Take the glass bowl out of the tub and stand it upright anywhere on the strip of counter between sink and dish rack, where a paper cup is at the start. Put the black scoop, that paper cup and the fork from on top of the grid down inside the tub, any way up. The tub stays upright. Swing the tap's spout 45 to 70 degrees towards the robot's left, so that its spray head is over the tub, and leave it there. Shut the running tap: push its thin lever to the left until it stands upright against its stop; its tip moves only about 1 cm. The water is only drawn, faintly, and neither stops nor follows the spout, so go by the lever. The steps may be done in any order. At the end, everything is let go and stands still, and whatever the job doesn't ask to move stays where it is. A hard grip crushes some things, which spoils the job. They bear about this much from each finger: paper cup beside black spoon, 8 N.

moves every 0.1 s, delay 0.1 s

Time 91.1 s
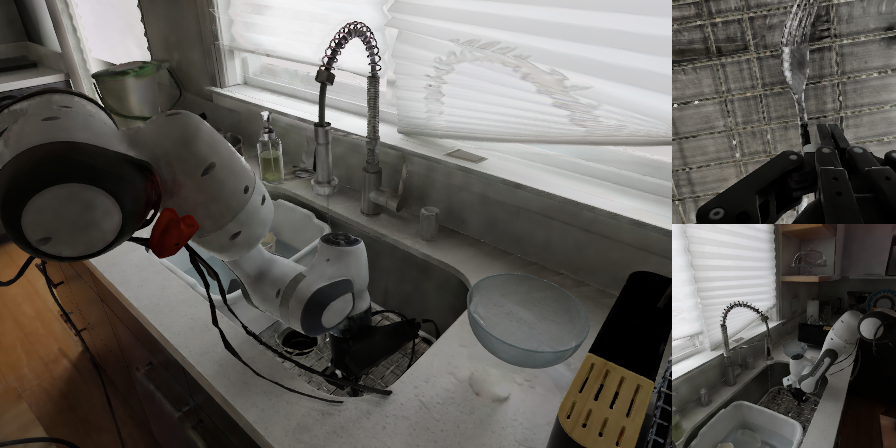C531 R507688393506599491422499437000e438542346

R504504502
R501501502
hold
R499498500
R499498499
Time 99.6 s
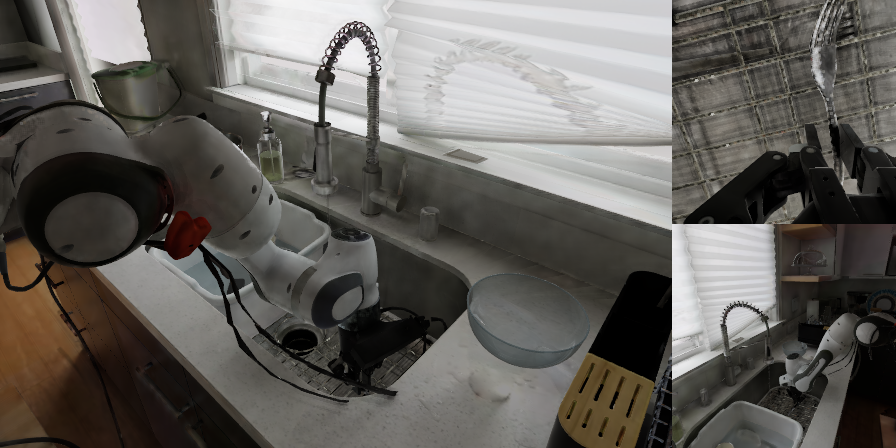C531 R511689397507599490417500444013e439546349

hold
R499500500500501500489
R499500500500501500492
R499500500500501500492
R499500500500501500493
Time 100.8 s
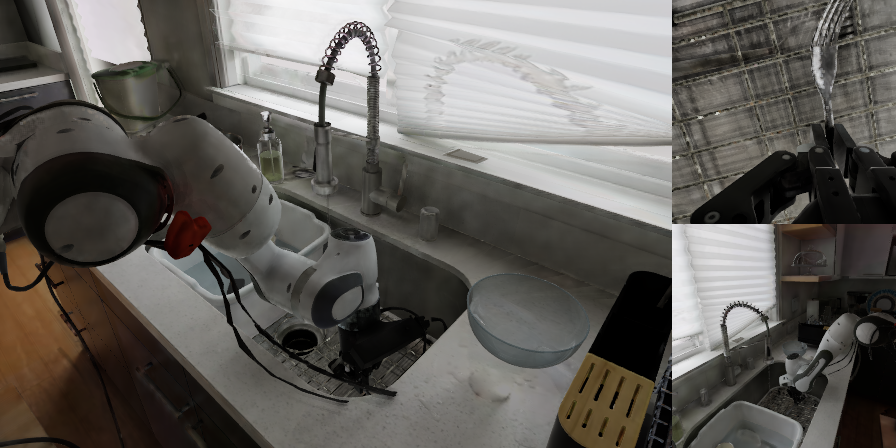C531 R511688397507599490416500445007e438545349

R496456504
R494445503
R489455500
R486469496498500503493
R485483494498500504493
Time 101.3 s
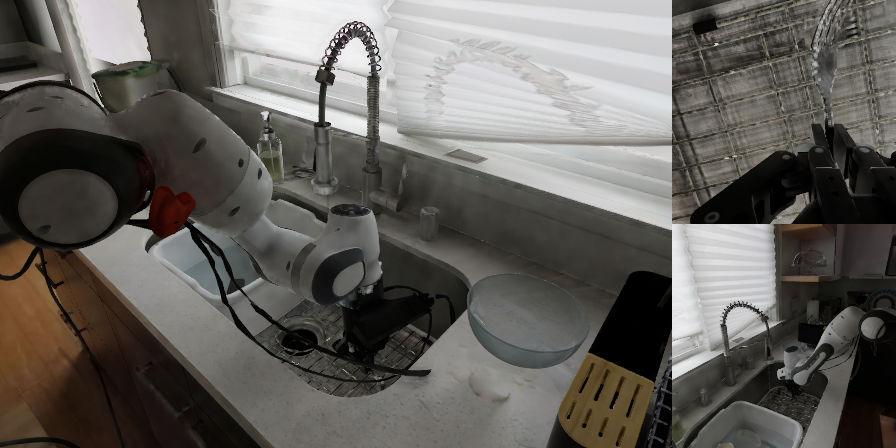C531 R514677400510599491416503445007e435540348

R485493493499500504493
R486496494499500504493
R488495495499500504493
R490494496499499503493
R494493497
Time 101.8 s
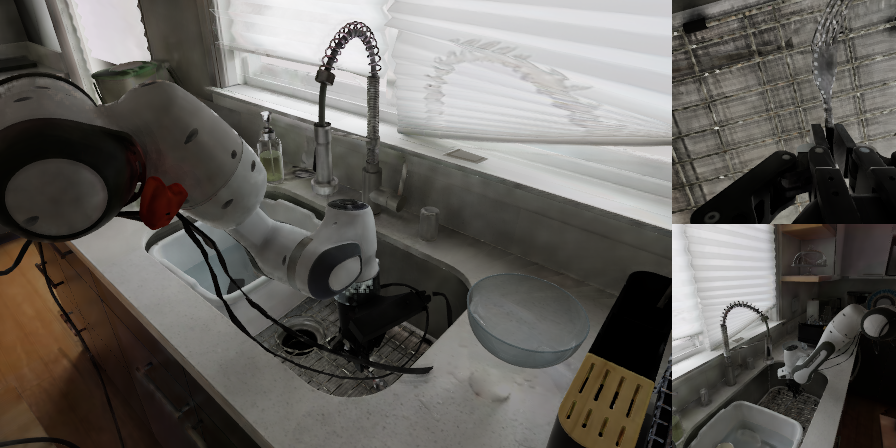C531 R511675399508599489416501446007e434538347

R497495498
R499497498
hold
R501502500
R501502501
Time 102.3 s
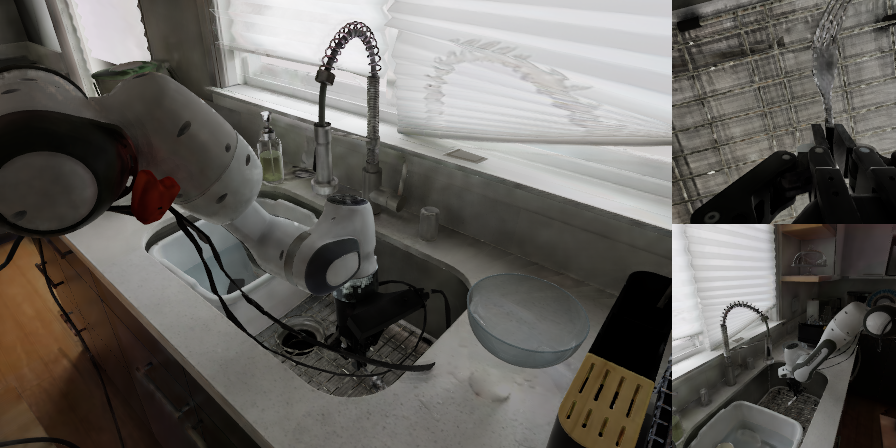C531 R510673398506599489417499445007e433536346

R501502502
R502502502
R502502501
R502502501
R502502501
R502502501
R502502501
R502502501
R502502501
R502502501
R502501501
R503500501
R503500502
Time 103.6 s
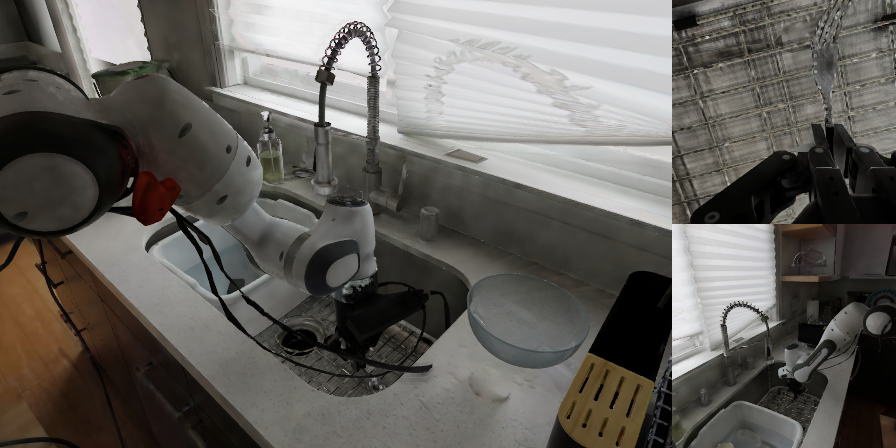C531 R509674398506599489417499445007e433536346

R503500502
R502500501
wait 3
R490490501502500500493
R481479501505500499493
R471469502507499499493
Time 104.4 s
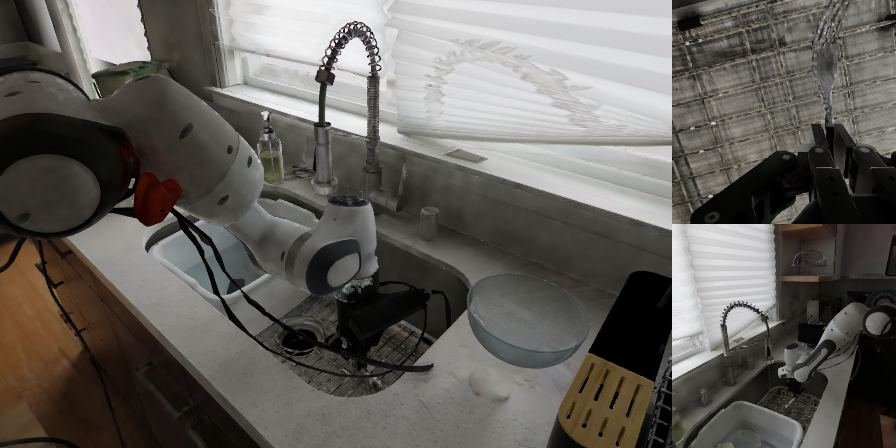C531 R510673399506599490417500445007e433536346

R462460500508499499493
R457455497508499499493
R454454496508498498493
R453456496508498498493
R452458497508498498493
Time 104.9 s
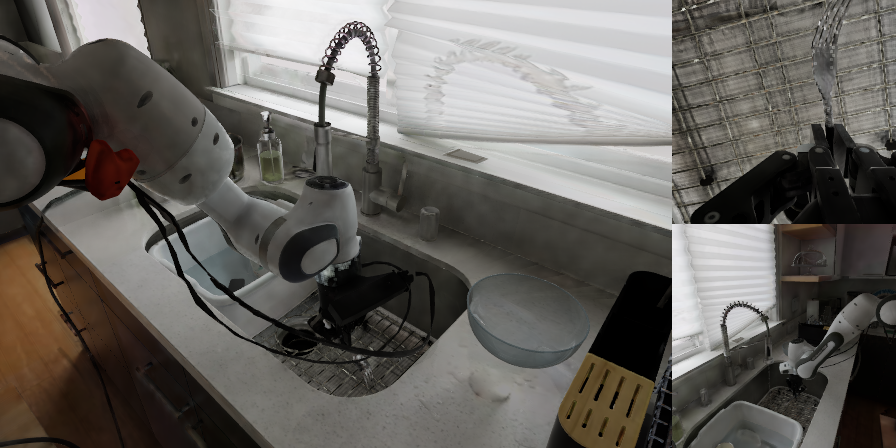C531 R501662403507600500417506445007e426527341

R452460499508499498493
R453461500507499498493
R455463502505499498493
R456464504502499498493
R457466507
